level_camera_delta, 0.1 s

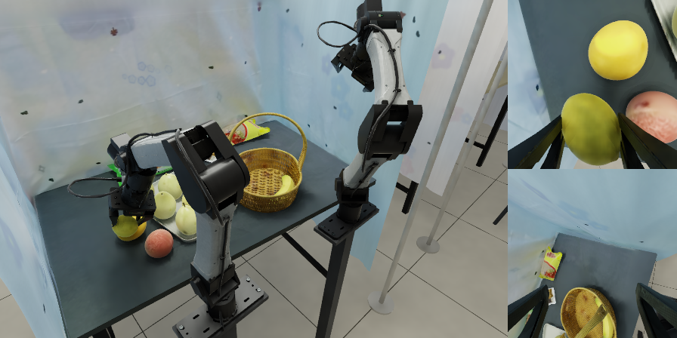R 284 350 949, 4 74 67, 74 43 -51, 91. L -327 601 625, -43 90 4, 84 38 38, 55. Camera 719, 0 58 82, 100 1 0

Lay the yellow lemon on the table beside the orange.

R500500500500500500501 L463526478502495493489
